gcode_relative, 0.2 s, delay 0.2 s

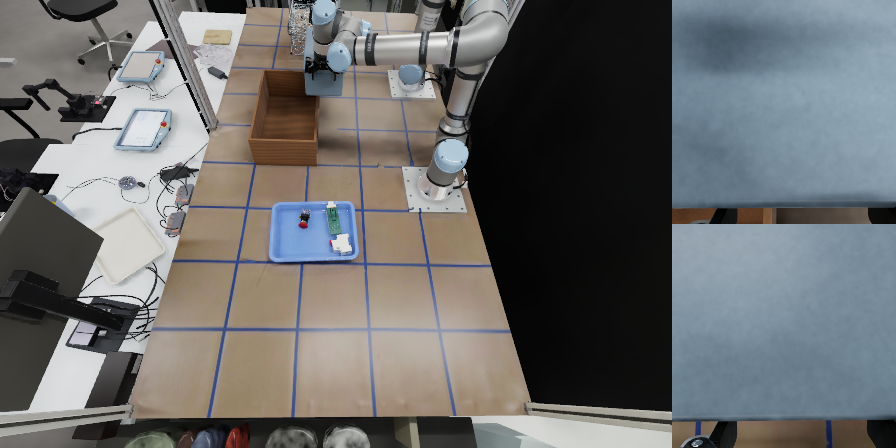R 486 -336 265, -1 32 -95, 100 0 -1, 88. L 486 4 263, 0 -32 -95, -100 -1 0, 88. Camera 468 1133 999, -4 -50 -86, -100 0 4

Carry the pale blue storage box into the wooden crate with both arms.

T1 G91 G1 X7.7 Y8.5 Z0.0
T2 G91 G1 X8.3 Y8.4 Z0.0
